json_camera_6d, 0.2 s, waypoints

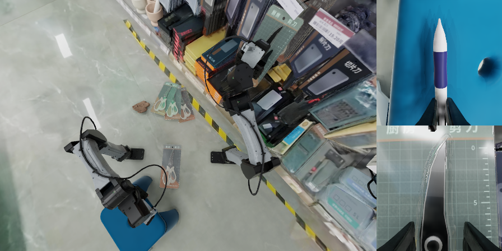R 268 -267 536, 71 -71 5, 69 67 -26, 43. L -220 350 659, -7 63 77, -55 62 -56, 9. Camera 957, -3 -31 -95
{"right": {"position": [0.268, -0.267, 0.536], "rotation": [-0.149, -0.222, -0.964, 0.692, 0.673, -0.262], "gripper": 0.043}, "left": {"position": [-0.220, 0.350, 0.659], "rotation": [0.833, 0.461, -0.305, -0.549, 0.621, -0.560], "gripper": 0.009}}

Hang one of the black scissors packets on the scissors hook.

{"right": {"position": [0.261, -0.280, 0.530], "rotation": [-0.169, -0.171, -0.971, 0.735, 0.635, -0.240], "gripper": 0.000}, "left": {"position": [-0.218, 0.360, 0.666], "rotation": [0.826, 0.455, -0.331, -0.560, 0.606, -0.565], "gripper": 0.000}}
